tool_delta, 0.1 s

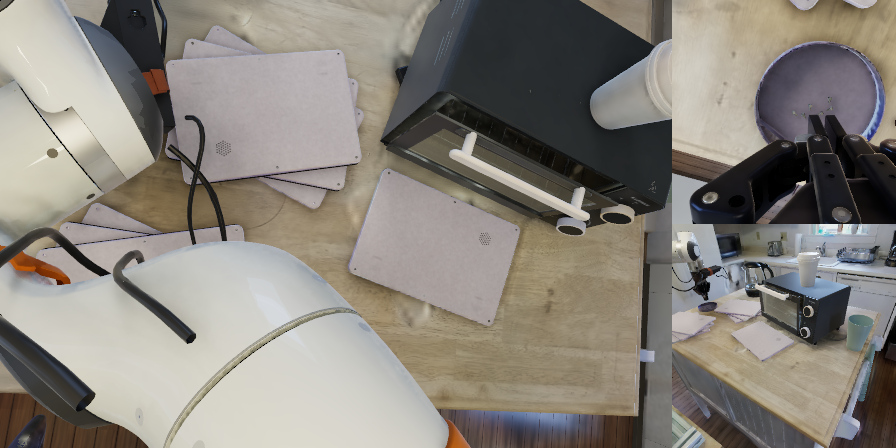R -140 671 169, 0 100 0, 23 0 -97, 8. Camera 735, 26 96 8, 97 -26 0

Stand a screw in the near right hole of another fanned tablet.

R507500527501500501501
